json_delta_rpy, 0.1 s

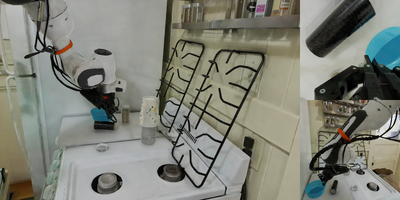R 519 384 49, 15 30 -94, -36 90 23, 3. Camera 255 -537 460, 44 84 -32, 89 -45 5

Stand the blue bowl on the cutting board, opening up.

{"arm": {"grip": 0.00}}
